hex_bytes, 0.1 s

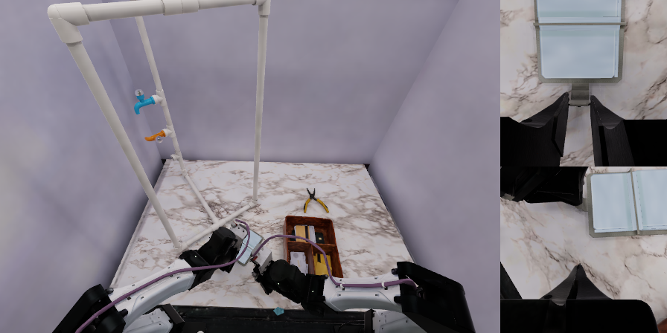R 23 769 251, -70 49 52, 59 0 80, 0. L -63 785 313, 37 75 55, 82 1 -57, 20. Camera 834, 1 71 71, 100 -1 0

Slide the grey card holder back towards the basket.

800800800800800800FFF86B7CF8647DD7F682BFFF
